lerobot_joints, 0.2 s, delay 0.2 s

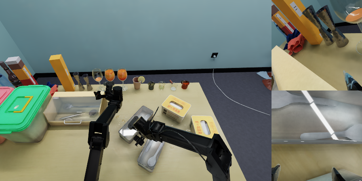R joints 50 114 89 -36 18 -5, 353 34 78, 50 16 -85, 69 -67 28, 61. L joints -12 149 126 6 -63 19, 656 324 136, 61 78 -14, 59 -56 -58, 88. Camera -65 76 859, 71 -1 -71, -4 -100 -2
{"right_j1.pos": 50.3, "right_j2.pos": 114.3, "right_j3.pos": 88.6, "right_j4.pos": -35.8, "right_j5.pos": 17.7, "right_j6.pos": -4.7, "right_grip.pos": 70, "left_j1.pos": -11.6, "left_j2.pos": 149.1, "left_j3.pos": 125.6, "left_j4.pos": 5.9, "left_j5.pos": -63.1, "left_j6.pos": 19.1, "left_grip.pos": 100}

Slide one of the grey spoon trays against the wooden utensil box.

{"right_j1.pos": 50.3, "right_j2.pos": 114.3, "right_j3.pos": 88.6, "right_j4.pos": -35.8, "right_j5.pos": 17.7, "right_j6.pos": -4.7, "right_grip.pos": 71, "left_j1.pos": -13.8, "left_j2.pos": 148.0, "left_j3.pos": 125.6, "left_j4.pos": 2.9, "left_j5.pos": -66.8, "left_j6.pos": 17.4, "left_grip.pos": 100}
